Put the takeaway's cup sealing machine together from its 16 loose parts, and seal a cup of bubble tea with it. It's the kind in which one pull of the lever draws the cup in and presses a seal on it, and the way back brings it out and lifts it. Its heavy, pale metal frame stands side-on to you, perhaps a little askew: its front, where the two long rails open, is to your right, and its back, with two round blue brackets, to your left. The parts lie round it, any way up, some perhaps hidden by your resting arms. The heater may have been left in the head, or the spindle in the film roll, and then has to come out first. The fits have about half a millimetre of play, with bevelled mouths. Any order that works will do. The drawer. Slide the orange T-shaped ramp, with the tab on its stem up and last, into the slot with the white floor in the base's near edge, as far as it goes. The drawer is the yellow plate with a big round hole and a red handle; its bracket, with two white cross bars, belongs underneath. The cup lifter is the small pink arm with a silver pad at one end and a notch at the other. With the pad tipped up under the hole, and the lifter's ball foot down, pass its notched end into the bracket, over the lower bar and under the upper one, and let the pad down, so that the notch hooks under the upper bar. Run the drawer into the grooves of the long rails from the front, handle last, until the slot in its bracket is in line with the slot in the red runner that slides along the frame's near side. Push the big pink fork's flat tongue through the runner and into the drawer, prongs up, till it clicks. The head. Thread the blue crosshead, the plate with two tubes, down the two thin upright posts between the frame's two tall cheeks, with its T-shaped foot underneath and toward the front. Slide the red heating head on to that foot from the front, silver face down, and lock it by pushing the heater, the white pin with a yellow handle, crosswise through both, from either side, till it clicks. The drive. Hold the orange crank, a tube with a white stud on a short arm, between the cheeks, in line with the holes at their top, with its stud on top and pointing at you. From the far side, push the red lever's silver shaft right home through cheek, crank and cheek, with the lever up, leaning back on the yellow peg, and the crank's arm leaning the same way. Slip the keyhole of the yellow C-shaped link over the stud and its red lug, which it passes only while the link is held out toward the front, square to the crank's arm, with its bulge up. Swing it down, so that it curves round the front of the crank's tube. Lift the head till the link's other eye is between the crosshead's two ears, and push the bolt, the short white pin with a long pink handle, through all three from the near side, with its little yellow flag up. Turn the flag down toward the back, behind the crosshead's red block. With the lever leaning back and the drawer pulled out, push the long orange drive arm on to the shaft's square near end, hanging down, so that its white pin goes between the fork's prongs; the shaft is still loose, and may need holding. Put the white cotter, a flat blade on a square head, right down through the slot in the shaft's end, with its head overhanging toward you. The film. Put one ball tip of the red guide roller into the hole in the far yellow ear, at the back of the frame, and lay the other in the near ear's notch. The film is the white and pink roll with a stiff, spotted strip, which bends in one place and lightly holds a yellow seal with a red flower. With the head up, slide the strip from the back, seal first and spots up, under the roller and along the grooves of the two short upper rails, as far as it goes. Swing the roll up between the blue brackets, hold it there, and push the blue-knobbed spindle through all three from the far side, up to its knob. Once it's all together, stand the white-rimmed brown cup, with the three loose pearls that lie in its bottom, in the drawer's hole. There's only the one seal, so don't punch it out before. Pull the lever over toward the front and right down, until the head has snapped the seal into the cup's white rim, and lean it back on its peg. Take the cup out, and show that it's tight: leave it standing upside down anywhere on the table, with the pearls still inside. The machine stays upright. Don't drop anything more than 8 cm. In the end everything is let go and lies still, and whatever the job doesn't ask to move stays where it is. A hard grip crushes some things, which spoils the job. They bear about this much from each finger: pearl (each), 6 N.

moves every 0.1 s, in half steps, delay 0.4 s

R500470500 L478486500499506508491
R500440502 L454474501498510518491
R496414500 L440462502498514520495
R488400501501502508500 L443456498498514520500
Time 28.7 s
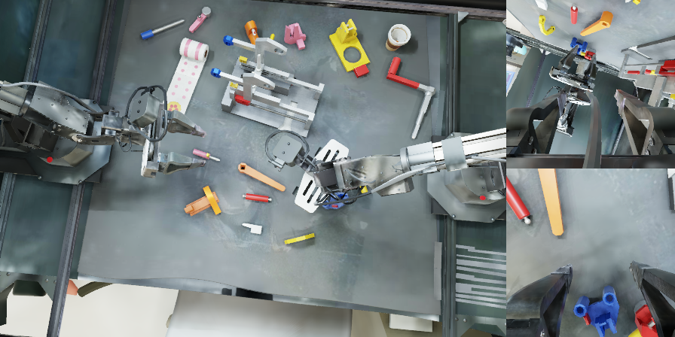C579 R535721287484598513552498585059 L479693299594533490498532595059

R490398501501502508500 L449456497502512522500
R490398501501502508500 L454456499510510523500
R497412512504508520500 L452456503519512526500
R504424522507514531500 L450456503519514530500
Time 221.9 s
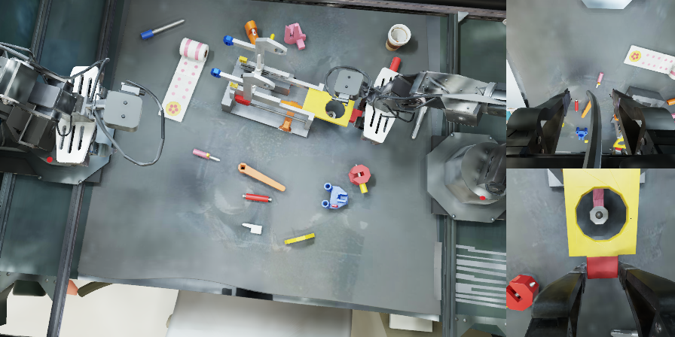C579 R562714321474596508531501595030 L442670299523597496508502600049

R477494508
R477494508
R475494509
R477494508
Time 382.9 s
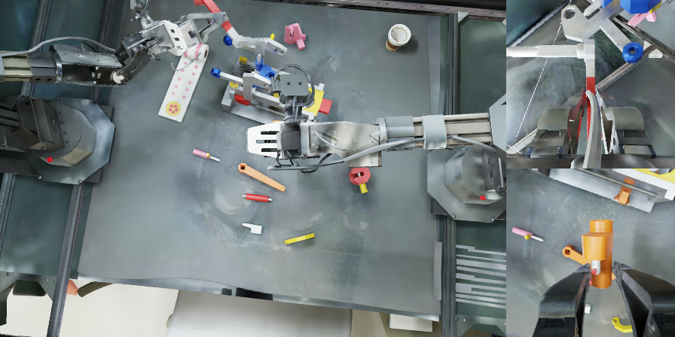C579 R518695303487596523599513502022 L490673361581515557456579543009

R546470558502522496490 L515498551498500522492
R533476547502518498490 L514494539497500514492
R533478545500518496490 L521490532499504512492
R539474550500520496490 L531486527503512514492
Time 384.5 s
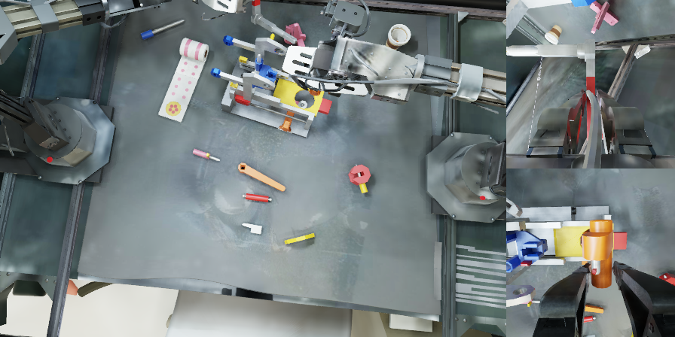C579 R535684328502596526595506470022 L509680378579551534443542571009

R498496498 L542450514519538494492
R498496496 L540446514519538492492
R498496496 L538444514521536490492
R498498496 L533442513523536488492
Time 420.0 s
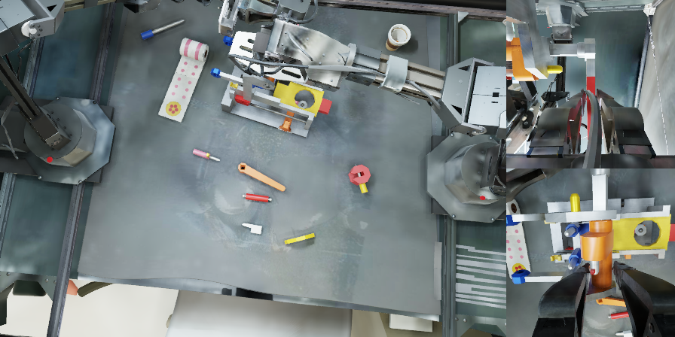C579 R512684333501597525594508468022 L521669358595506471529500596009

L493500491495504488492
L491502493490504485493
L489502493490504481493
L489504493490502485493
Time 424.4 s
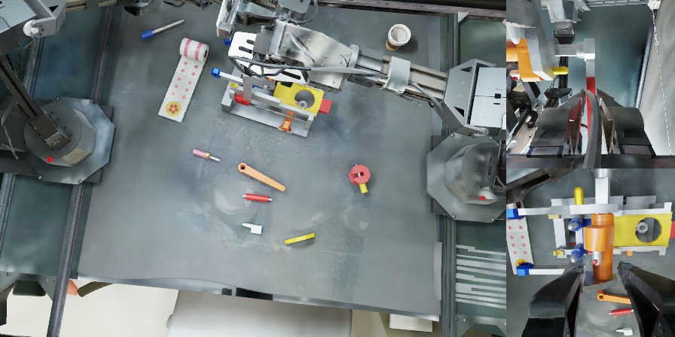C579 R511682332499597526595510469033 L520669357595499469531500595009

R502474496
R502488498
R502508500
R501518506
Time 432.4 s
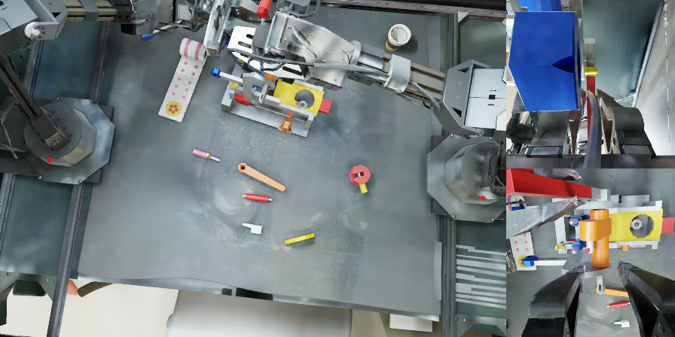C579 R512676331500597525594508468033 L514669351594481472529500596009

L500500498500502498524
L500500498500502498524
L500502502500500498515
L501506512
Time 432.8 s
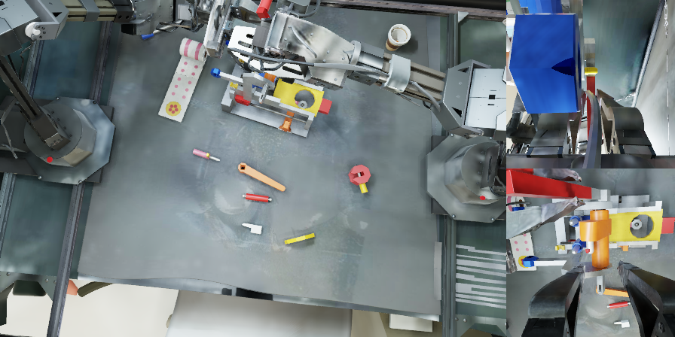C579 R512676331500597525594508468033 L514669351594481472529500596009

L499508514
L501508514
L502510516
L502510516
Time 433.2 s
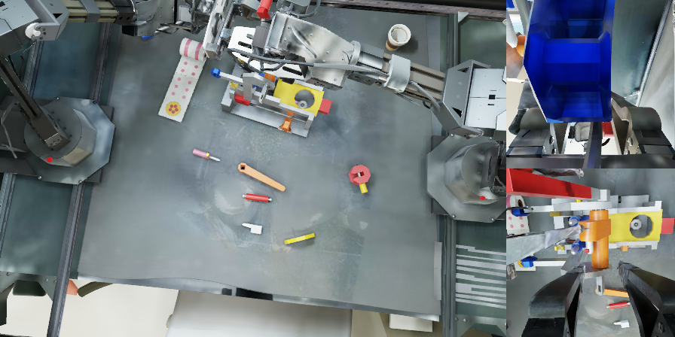C579 R512676331501597525595508468033 L514668349592478469532500595032

L500510516
L500510516
L501510514
L502512516500494504500
L502510516
L502510516
L500510516
L500508516
L500508516
L500510516
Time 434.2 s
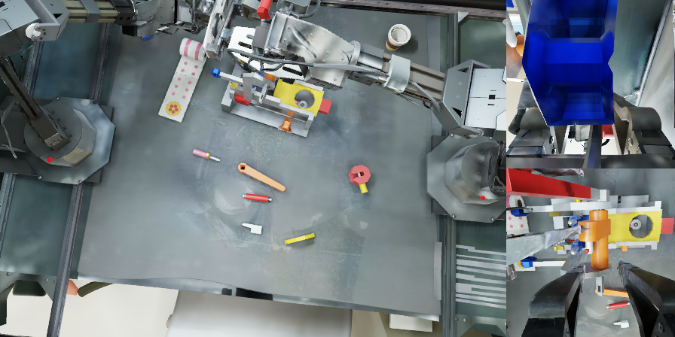C579 R512676331501597525595508468033 L514668349593479469532500595032

L500508516
L499508514
L499506514
L497508514
L499506512
L499506514
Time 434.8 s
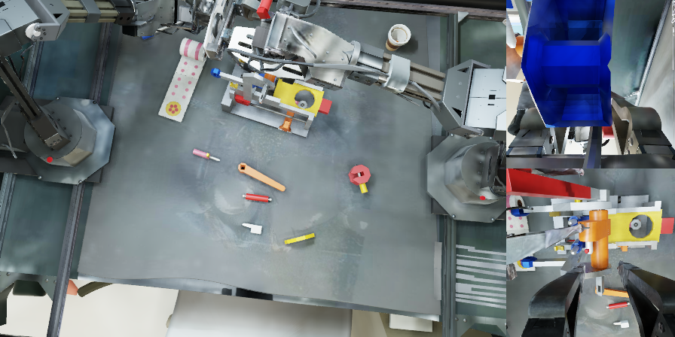C579 R512676331501597525595508468033 L514668349593479470531500595032

L499506512
L497506514
L499506514
L499506514
L499506514
L499506514
L499504512
L499506510
L499504510
L499506510
R506500479500484500500 L485508514
R512500459500468500500 L472510517
R516498444502456502500 L462512520
R515496434502452502500 L460508518
R515500434502452502500 L448504503503498508500
R518504436502454500500 L439502494504498516500
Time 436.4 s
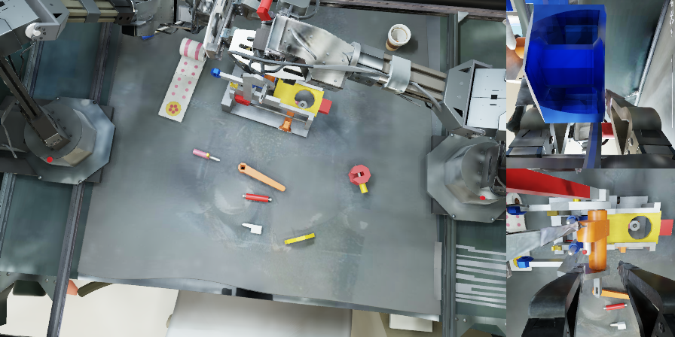C579 R513677330500597525597506475033 L513669350593479470531500595032

R518506438500456502500 L430498479507496527517
R516508440500458500500 L427498469508496535517
R510506459500470500500 L447500475507496527509
R512510455502468500500 L449504473507496529500
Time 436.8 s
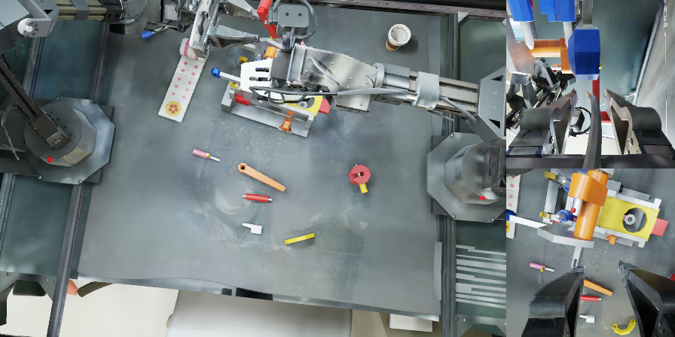C579 R517678319493596525600506504033 L505670350594483470530501595032

R513512448502462502500 L440508466506494536500
R510508459500472502500 L453504477505494526500
R510512455500470502500 L453506477507494527500
R515520450502462500500 L446510467506494536500
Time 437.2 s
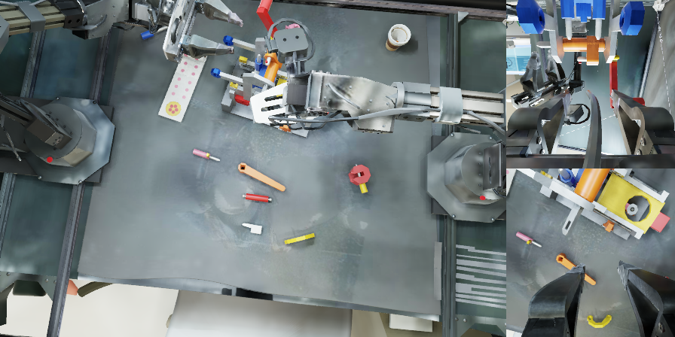C579 R520680311488596524596506526033 L494669345596502471529502596048

R516524440502454500500 L440508460508492541500
R515526434500454500500 L439510456510494543500
R518530436500454500500 L441514452511494545500
R518532438502454500500 L443514451511496545500
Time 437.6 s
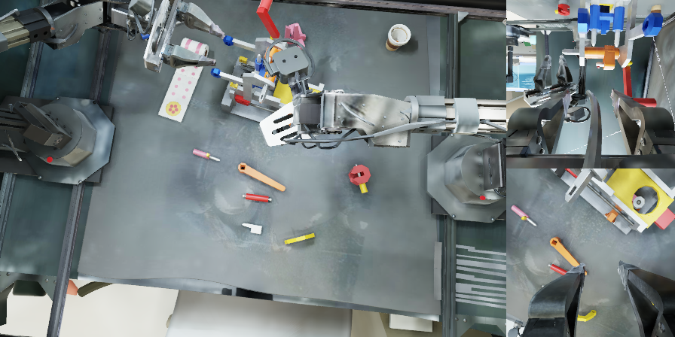C579 R522682304483596522589506545033 L485668338594520473526505596048

R518536436502454498500 L445508453512496543500
R517538434500454498500 L449502457514496541500
R518540436500454500500 L451500457516496541500
R518542436500454500500 L453498456514498541500
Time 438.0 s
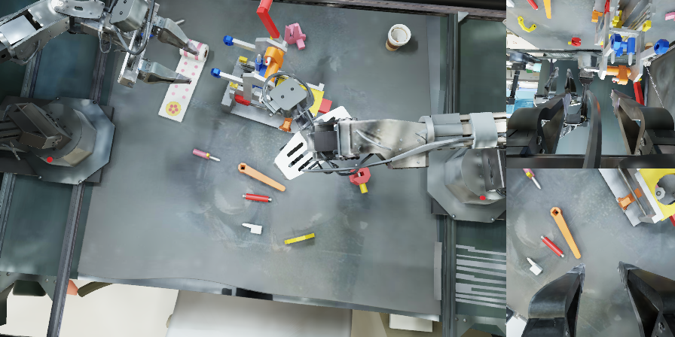C579 R526687294478596517572504569033 L474670328586546478521508597048

R518546436500454500500 L455498456514498541500
R519548434500454498500 L456498458514496541500
R518552436502454498500 L455496456516498541500
R520554436500454498500 L455496456514498541500
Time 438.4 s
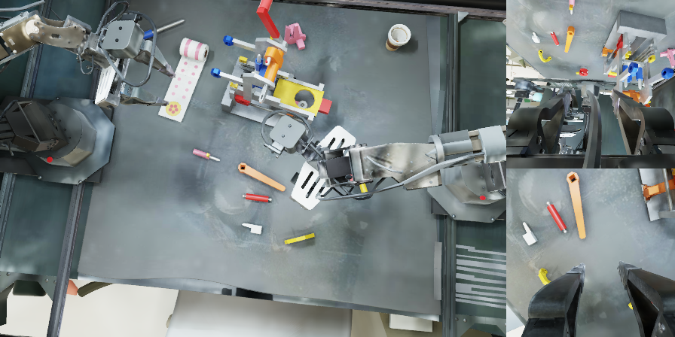C579 R529694284474596512550503586033 L463671318571569482517508598048

R520558436500454498500 L455494456514498541500
R520562436500456498500 L456496458514498541500
R520564440502458498500 L460498458514498539500
R519562446502462496500 L466498465511498533500
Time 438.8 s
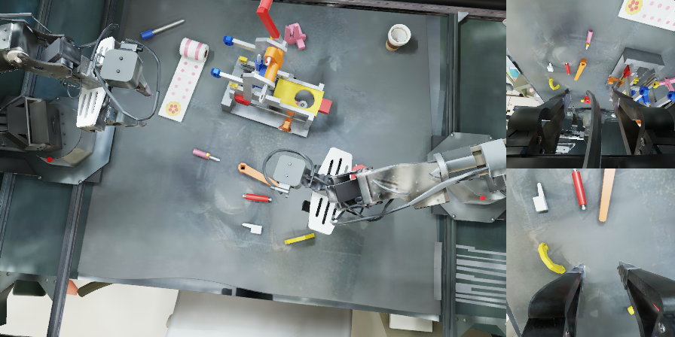C579 R533702274472596505523502597033 L453671308551585488512507599048

R516554456502470496500 L475496470509498527500
R511536473500482496500 L492496485508498515500
R510532477500486496500 L505498493505498508500
R510532477500486496500 L512498499
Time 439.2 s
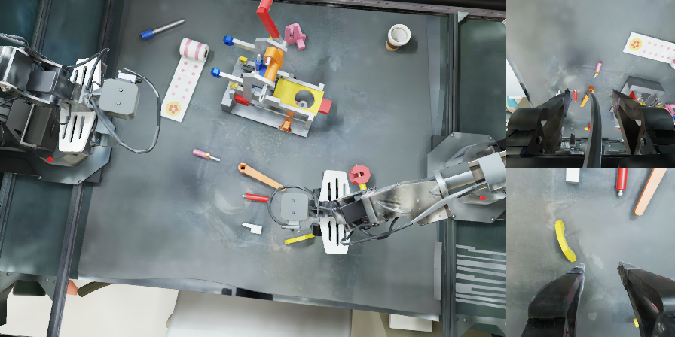C579 R535710264471596499497500600033 L443670300528596494510504599048

R510534477500486496500 L514498501
R510530477500488496500 L516498500
R510528481500490496500 L516498500
R508526483502490496500 L514498501
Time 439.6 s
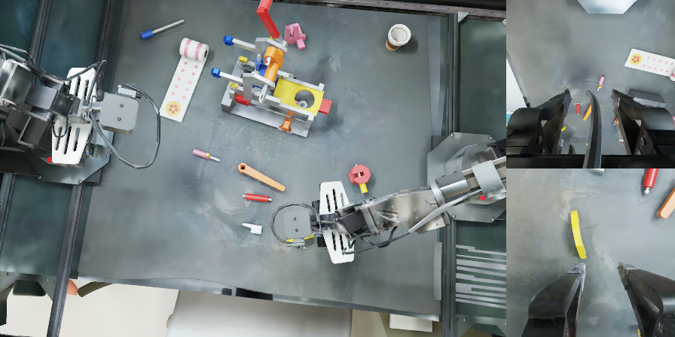C579 R537714261471596496487500599033 L440670298521598496510502599048

R508526483500490496500 L514498499
R508526483500490496500 L514500501
R509524485500492496500 L514498501
R507520489 L516498500
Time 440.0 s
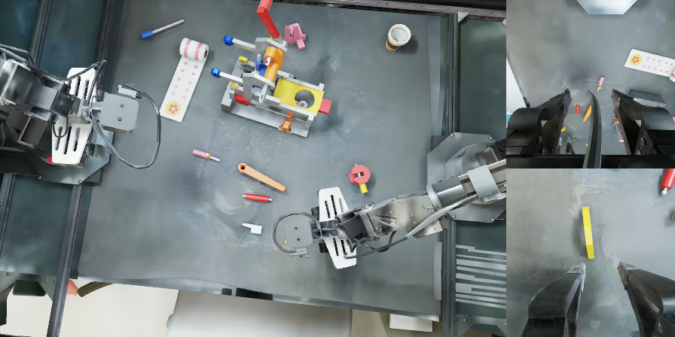C579 R537717258472596495480500598033 L440670299521598496510502599048

R507516491 L514500501
R505514493 L516498498
R505514493 L516500500
R505514493 L516500500
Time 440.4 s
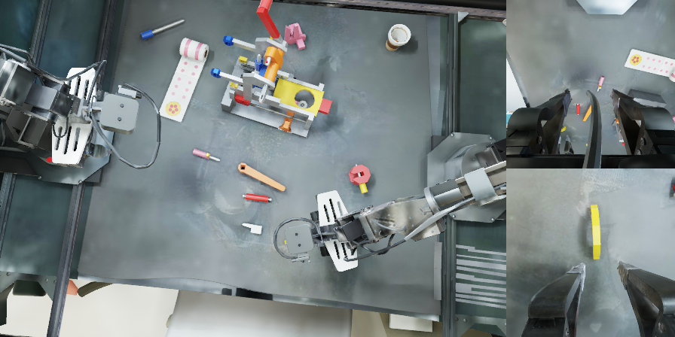C579 R538719257472596493476500597033 L440670299521598496510502599048

R505514493 L514498501
R505514493 L514498499
R505512493 L516500498
R504510496 L516500500
R504506498 L516500500
R502504498 L516500498
R502504498 L514498499
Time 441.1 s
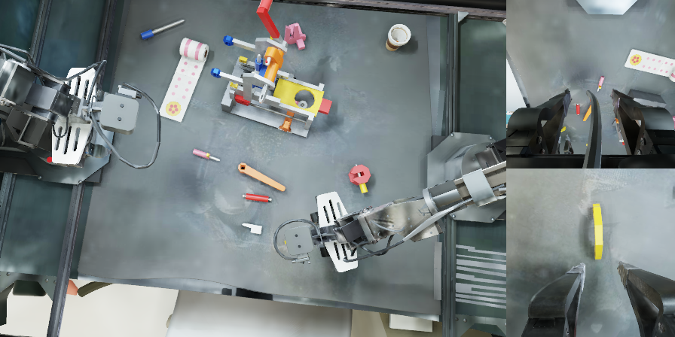C579 R538720257473596493476500597033 L440670299521598496510502599048

R502504498 L514498499
R502504498 L514498501
R502504498 L516500500
R502504498 L516500500
R504504500 L516500500
R504504500 L514498501
R502504498 L516498498
R502504498 L516500498
R502504498 L516498498
R502504498 L514498501
R502504500 L516498500
L516498500
L514498501
R500508498 L514500499
R500514498 L516500498
R500516500 L516500500
R498516500 L516498500
R498516500 L516498500
R500518502 L514498501
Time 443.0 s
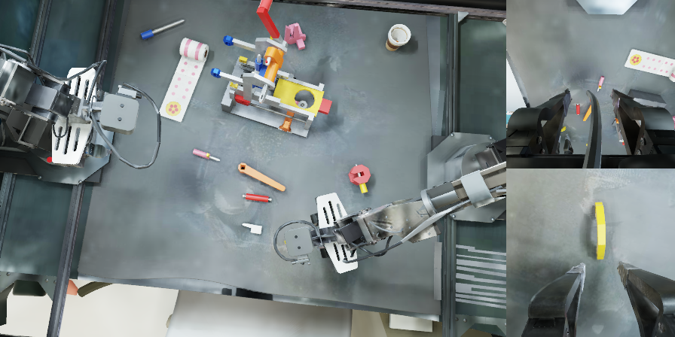C579 R538721256474596493475500597033 L440670298521598496510502599048

R500516500 L514498501
R498514502502502502500 L514500501
R498514502 L514500499
R498516500 L516498498
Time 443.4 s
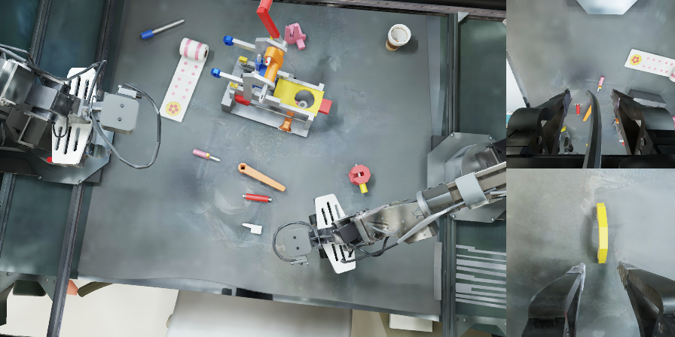C579 R538724256474596493475501597033 L440670298521598496510502599048

R500516500 L512500501
R500516500 L512498501
R498516500 L512498501
R498516502 L510498501
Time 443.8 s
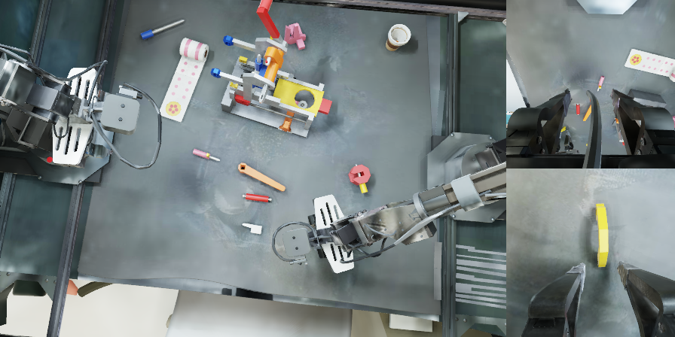C579 R537726256473596494476499597033 L441670298521598496510502600048

R500516502 L510498501
R502512502 L510498501
R500506502 L510498501
R502504502 L510498501
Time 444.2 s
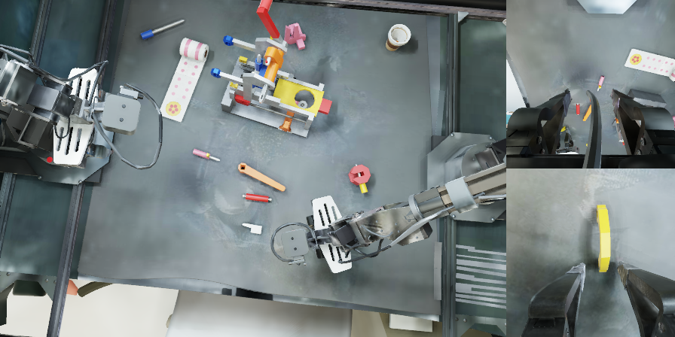C579 R537729256473596494475499597033 L441670298521598496510502600048

L508500499
L506500499
hold
hold
